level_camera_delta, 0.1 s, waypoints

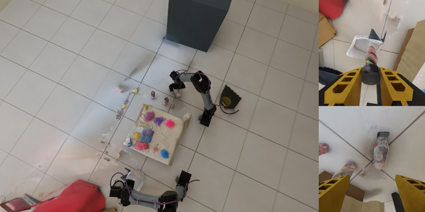R 175 1373 533, -5 100 -5, 96 6 29, 92. L -212 1188 -277, -14 99 0, 22 3 98, 30. Camera 1285, 1 97 25, 100 -1 0

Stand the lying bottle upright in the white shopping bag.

R517515503502503494501 L497507499501500501470
